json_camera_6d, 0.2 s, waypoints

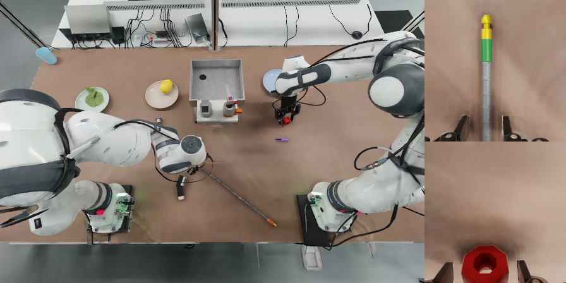R 423 -113 1015, 17 77 62, 95 -28 9, 66. L -65 130 937, 1 35 94, 61 -75 28, 34. Camera 937, -1 -35 -94
{"right": {"position": [0.423, -0.113, 1.015], "rotation": [-0.248, -0.574, 0.780, 0.954, -0.284, 0.094], "gripper": 0.066}, "left": {"position": [-0.065, 0.130, 0.937], "rotation": [-0.795, -0.566, 0.221, 0.607, -0.745, 0.275], "gripper": 0.034}}

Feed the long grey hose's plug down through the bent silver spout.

{"right": {"position": [0.423, -0.113, 1.015], "rotation": [-0.249, -0.574, 0.780, 0.954, -0.284, 0.095], "gripper": 0.066}, "left": {"position": [-0.066, 0.130, 0.934], "rotation": [-0.794, -0.566, 0.221, 0.607, -0.745, 0.275], "gripper": 0.034}}
